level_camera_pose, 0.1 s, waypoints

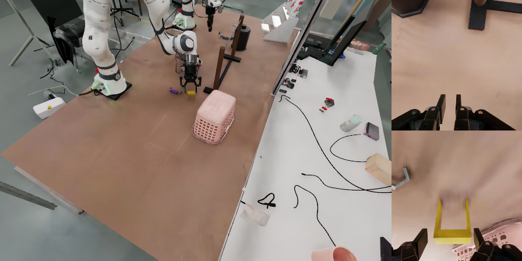R 14 807 882, 5 77 -64, 100 0 9, 70. L 159 699 1515, 11 99 -6, -25 -3 -97, 18. Camera 871, 5 81 58, 100 -6 0
R503702470505577436600500509070 L540675629511599494475497403018

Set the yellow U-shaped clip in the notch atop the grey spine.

R504702470505577437600500509070 L540675629511599493474496404018
